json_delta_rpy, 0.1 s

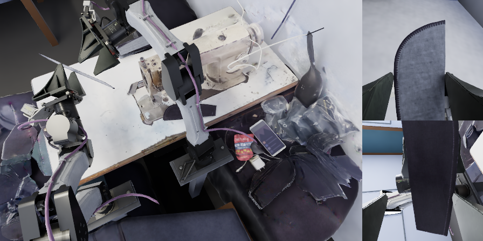R 312 38 333, -12 96 -23, 21 -20 -96, 86. L 337 113 306, 95 -4 31, -30 19 94, 67. Camera -203 -9 857, 40 -19 -90, -44 -90 -1

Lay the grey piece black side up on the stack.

{"right": {"position": {"x": -2.9, "y": 2.2, "z": -1.1}, "grip": 1.00}, "left": {"grip": 0.69}}
